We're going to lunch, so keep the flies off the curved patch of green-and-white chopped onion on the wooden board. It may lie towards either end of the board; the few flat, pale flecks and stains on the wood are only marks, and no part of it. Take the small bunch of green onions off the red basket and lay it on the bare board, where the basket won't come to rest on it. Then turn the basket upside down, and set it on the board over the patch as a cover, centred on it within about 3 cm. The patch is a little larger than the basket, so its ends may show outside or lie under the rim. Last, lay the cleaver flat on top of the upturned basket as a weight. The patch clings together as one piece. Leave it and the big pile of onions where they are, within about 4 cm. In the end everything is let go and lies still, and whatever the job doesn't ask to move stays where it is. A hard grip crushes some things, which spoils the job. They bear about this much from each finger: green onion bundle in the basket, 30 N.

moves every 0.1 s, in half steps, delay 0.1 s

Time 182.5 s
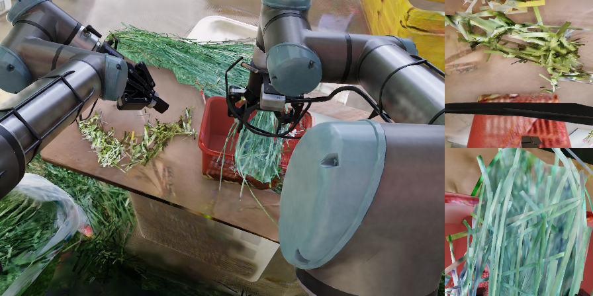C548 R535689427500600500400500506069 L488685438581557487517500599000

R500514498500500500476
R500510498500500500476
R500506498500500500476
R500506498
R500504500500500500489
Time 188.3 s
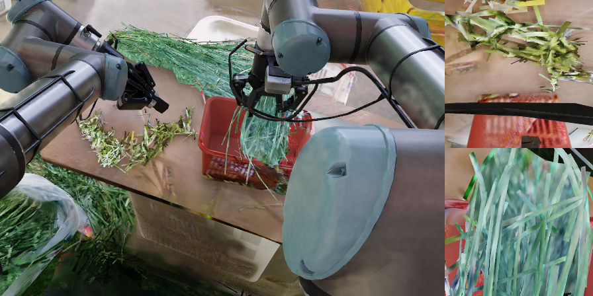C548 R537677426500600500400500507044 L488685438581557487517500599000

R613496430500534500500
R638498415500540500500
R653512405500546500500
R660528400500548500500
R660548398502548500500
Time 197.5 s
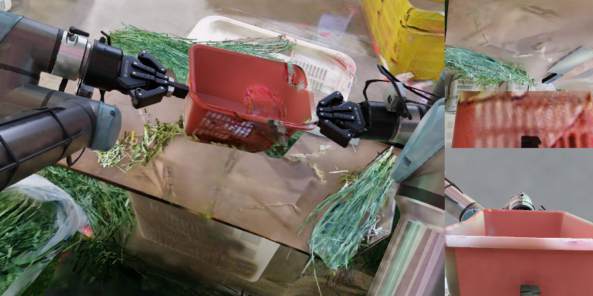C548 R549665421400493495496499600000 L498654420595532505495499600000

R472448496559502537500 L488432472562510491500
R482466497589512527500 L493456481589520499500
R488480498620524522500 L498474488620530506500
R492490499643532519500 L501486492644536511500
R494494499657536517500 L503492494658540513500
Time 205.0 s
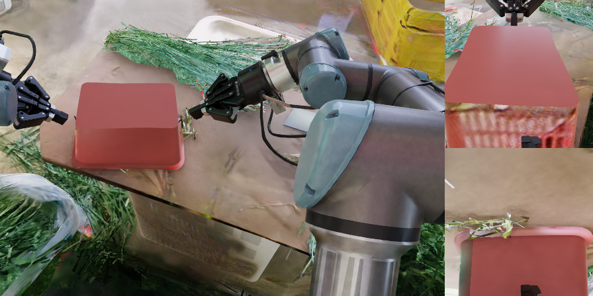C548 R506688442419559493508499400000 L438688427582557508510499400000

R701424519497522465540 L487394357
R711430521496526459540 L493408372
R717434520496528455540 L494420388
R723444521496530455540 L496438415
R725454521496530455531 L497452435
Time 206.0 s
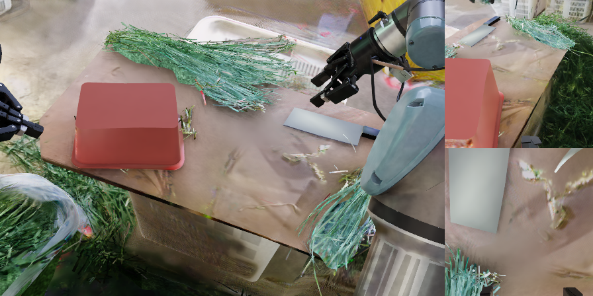C548 R570678449448585507482497402060 L436671403582557508510500400000

R713548519496520471500 L500494498
R694544516498518473500 L500496500
R678542516497516477500
R650536512499514480500
R628530511498512484500
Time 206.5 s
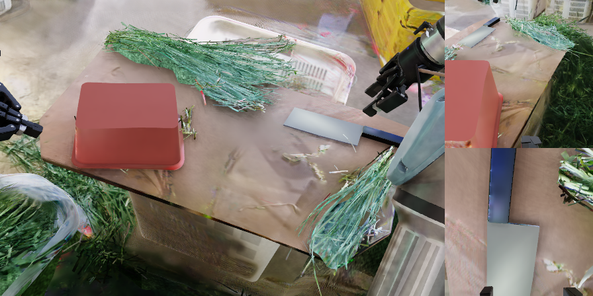C548 R599684451461592510473499404060 L436670402582557508510500400000

R598522508500508488500
R576516507499506490500
R550510505499504494500
R532506503
R518504501
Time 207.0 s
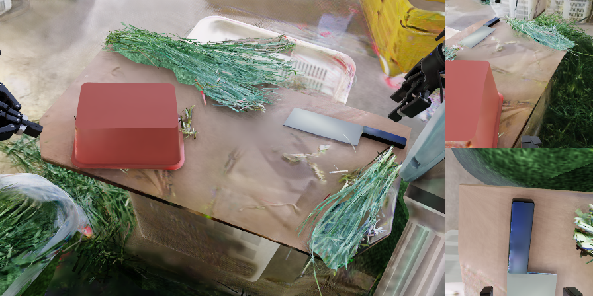C548 R611687452467594510469500405060 L436670402582557508510500400000

R510502499
R506502499
R504500499
hold
hold
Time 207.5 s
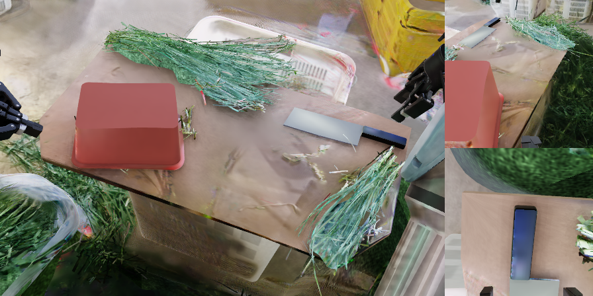C548 R612687452467594510469500405060 L436670402582557508510500400000

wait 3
R498510502
R495520503500502500500
R491548509500506500500
R484574512500510500500
R476594515500510500500
R469604516500508500500
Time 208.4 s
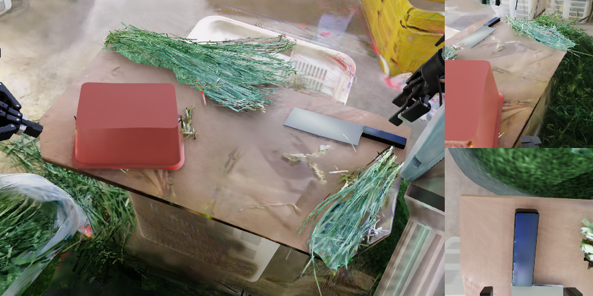C548 R612692453468594511467500406060 L436670402582557508510500400000

R470600514
R470592512
R475572508
R479556507
R485536504500500500460
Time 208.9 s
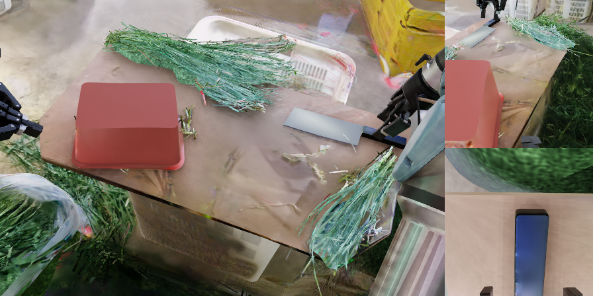C548 R608706455468594512464500407060 L436670402582557508510500400000

R490522503500500500460
R494512501500500500460
R494508501
R496506501500500500460
R496504501500500500469
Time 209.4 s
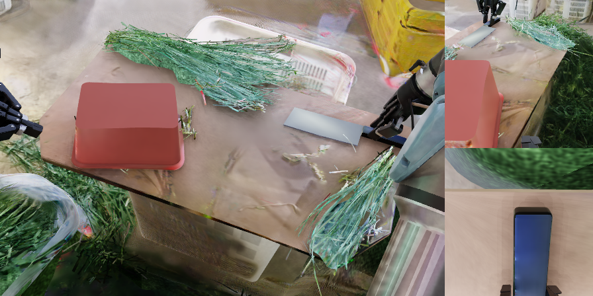C548 R607709455468594512464500407027 L436670402582557508510500400000

R496504499500500500472
R498502500500500500472
R498502498500500500472
hold
hold
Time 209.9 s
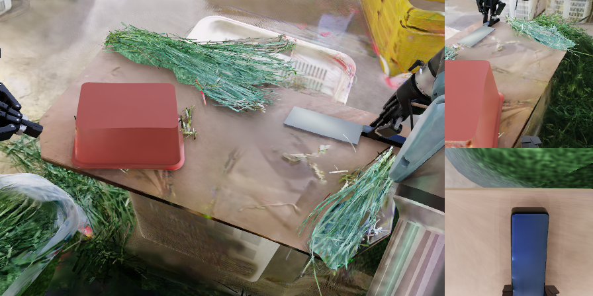C548 R607709456468594513464500407027 L436670402582557508510500400000

hold
R498488498
R498474498
R490436497
R484400498500498500490
R444370498502494500490
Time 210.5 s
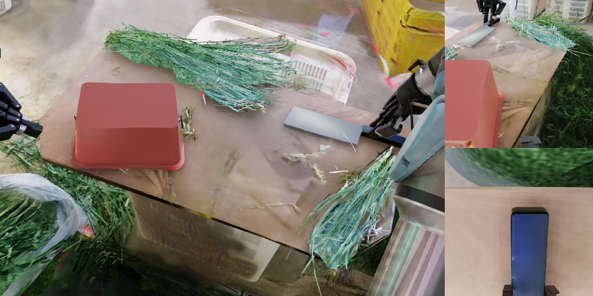C548 R606706455468594512464499407027 L436670402582557508510500400000

R406356494502490500490
R366356490500486500490
R336360488500482500490
R320364486500480500490
R310368484502480500490
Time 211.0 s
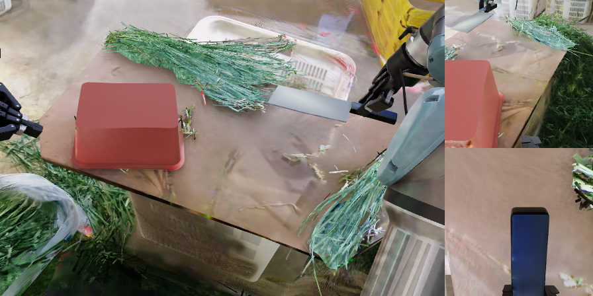C548 R592688454467594510469499405027 L436670402582557508510500400000

R302382483502480500490
R296394482502480500490
R287420481502478500490
R281442480500478500490
R275460479500476500490
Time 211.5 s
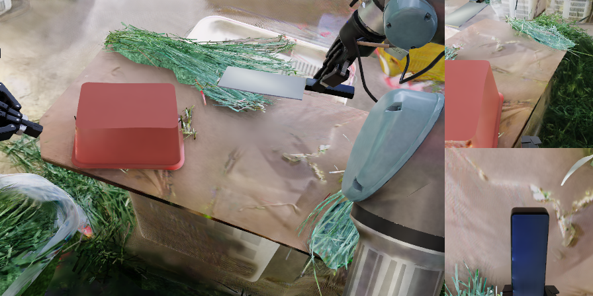C548 R562673452467594507479500402027 L436670402582557508510500400000

R273472479500476500490
R271480479502476500490
R271484479502476500490
R271490479500476500490
R270490481500476500490
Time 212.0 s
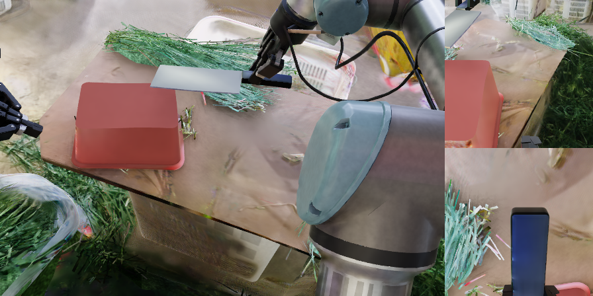C548 R528669449466594503492500400027 L436670402582557508510500400000

R275492479500476500490
R281494480500478500490
R311518482500480500490
R339540484500484500490
R386560489500488500490
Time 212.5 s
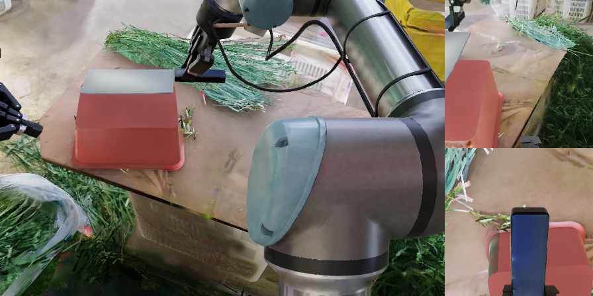C548 R492669446466594498504499400027 L436670402582557508510500400000

R426574493500492500490
R458568496
R478560499
R490542499
R496526499
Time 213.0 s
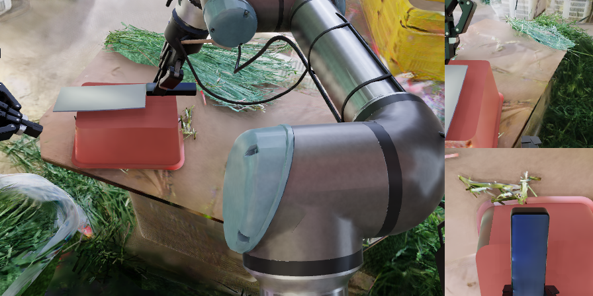C548 R483679445466594497508499400027 L436670402582557508510500400000

R498512500
R498506500
hold
hold
hold
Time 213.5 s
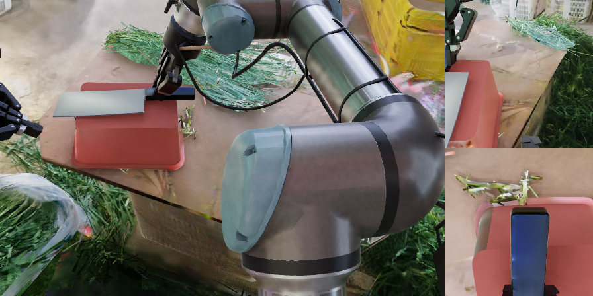C548 R483681445466594497508499400027 L436670402582557508510500400000

hold
R500498500500500500528
R500496500500500500528
R500498500500500500528
R500498500500500500528
R500486500500500500523
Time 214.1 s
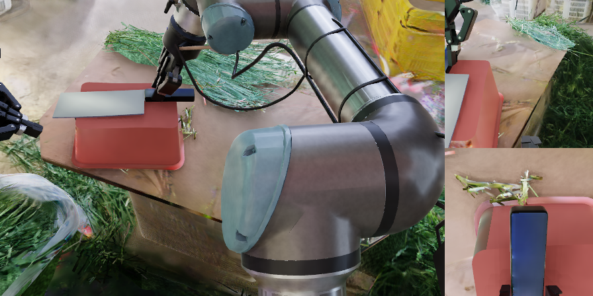C548 R483681445466594497508499400048 L436670402582557508510500400000

R500474500500500500506
R503444496
R505414493
R517392466
R529378442
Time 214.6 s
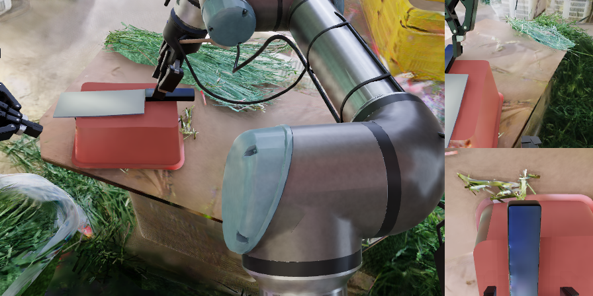C548 R483674444466594497508499400055 L436670402582557508510500400000

R540384423
R546396410
R543414415
R538428423
R529448440
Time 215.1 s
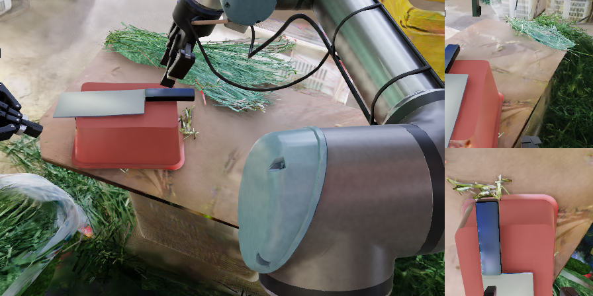C548 R489658433466594497508499400055 L436670402582557508510500400000

R523460453
R517476470
R511486481
R508492489
R505496495
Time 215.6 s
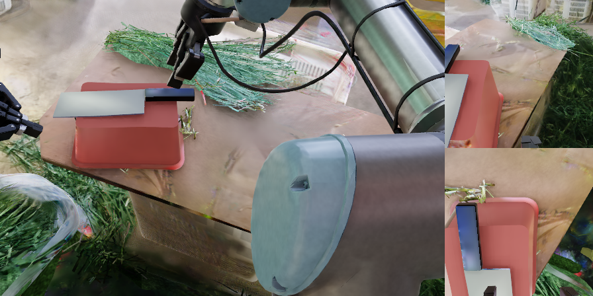C548 R491654427466594497508499400055 L436670402582557508510500400000

R503498496
hold
hold
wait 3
L500500500500500500540
L500500500500500500540
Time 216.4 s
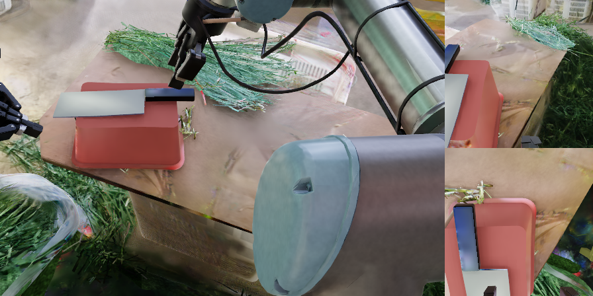C548 R492653427466594497508499400055 L436670402582557508510500400000

L500500500500500500540
L500500500500500500540
L500500500500500500540
L500500500500500500537
L500500500500500500523
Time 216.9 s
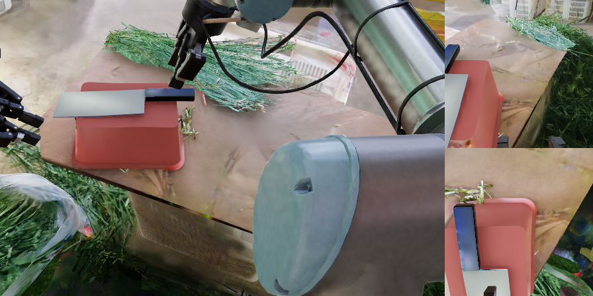C548 R492653427466594497508499400055 L436670402582557508510500400040

L500500500500500500520
L500500500500500500516
L500500500500500500506
hold
hold
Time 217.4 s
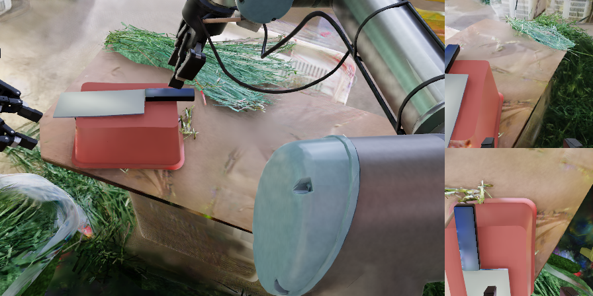C548 R492653427466594497508500400055 L436670402582557508510500400060

hold
hold
hold
hold
hold
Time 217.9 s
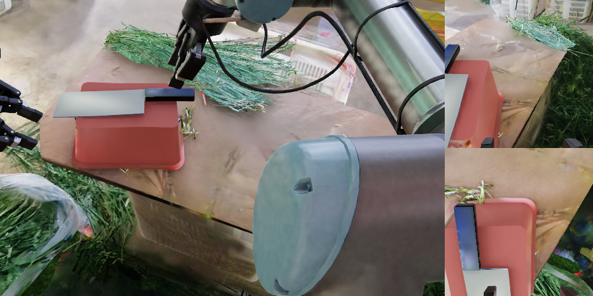C548 R492653427466594497508500400055 L436670402582557508510500400060

hold
hold
hold
hold
hold
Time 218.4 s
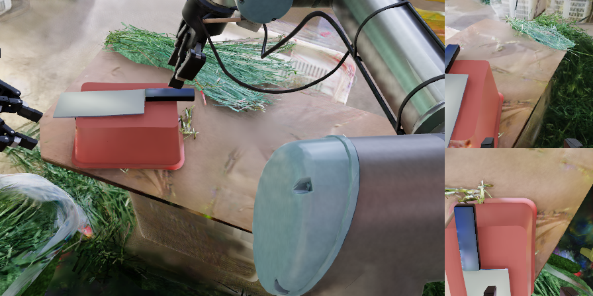C548 R492653427466594497508499400055 L436670402582557508510500400060

done
